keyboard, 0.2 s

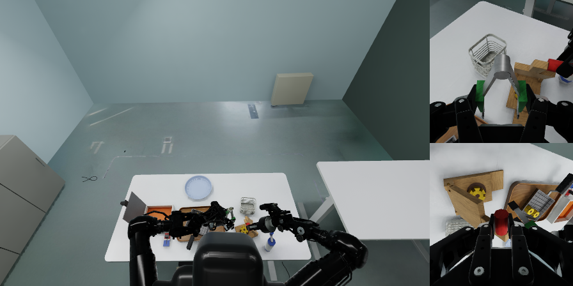R 172 1052 375, -48 85 21, -87 -42 -27, 22. L 69 1032 432, 63 66 41, 54 1 -84, 60. Camera 1239, -1 72 69, 100 2 0

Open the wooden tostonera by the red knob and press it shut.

R> d24 r8 w8 x22 L> d12 f7 s13 e2 x2
